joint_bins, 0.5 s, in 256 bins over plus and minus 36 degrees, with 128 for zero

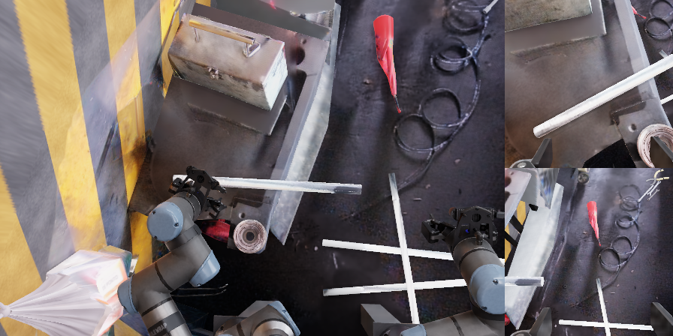R joints -72 -54 -112 -76 82 16, 381 -305 1299, 48 1 -88, 1 -100 -1, 88. L joints -58 -69 -112 -75 77 61, 443 302 1205, 32 -7 -95, -49 -86 -11, 87. Camera 298 4 2526, 16 13 -98, 3 -99 -13

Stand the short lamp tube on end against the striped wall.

128 128 128 128 128 128 255 80 71 121 167 152 196 254
